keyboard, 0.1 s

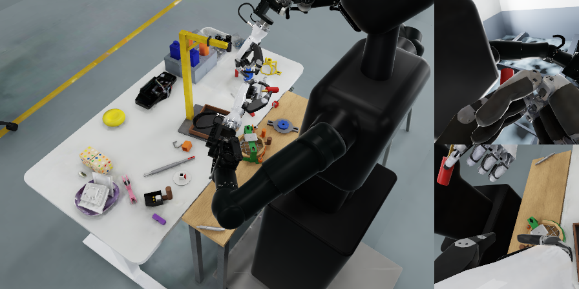R 124 841 981, 13 54 -83, -81 55 23, 27, tips -15 120 192, -16 174 200, -26 128 150, -48 134 143, -69 139 137. L 168 782 843, 90 -38 21, -30 -19 94, 17, tips 57 137 190, 60 177 200, 60 135 146, 80 139 136, 101 145 128. Camera 1143, 0 78 62, 100 0 0

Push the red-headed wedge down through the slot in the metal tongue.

R> d6 r1 w1 k3 e1 l1 z6 L> x17
